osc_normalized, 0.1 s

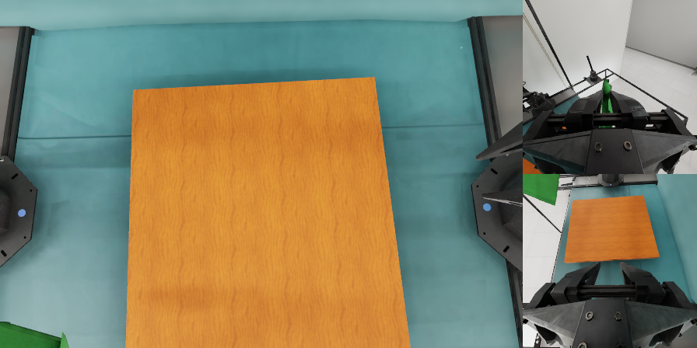R -1 -295 251, -1 74 -67, 100 0 0, 41. L -284 184 622, -64 -72 -27, -75 66 -1, 11. Camera -148 -22 781, 28 1 -96, -1 -100 -1

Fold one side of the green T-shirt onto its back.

[0.000, 0.000, 0.000, 0.000, 0.000, 0.000, -0.31, -0.008, 0.001, -0.020, 0.000, 0.000, 0.000, 1.00]
